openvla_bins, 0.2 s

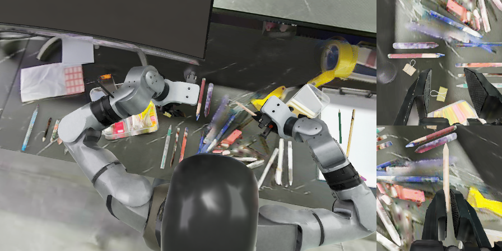R 191 -26 681, -55 -27 79, 60 -78 15, 6. L -7 -48 654, 50 28 82, -19 96 -21, 40. Camera 748, 0 -22 -98

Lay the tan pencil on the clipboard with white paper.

169 126 120 130 134 164 0 128 132 138 137 100 135 123
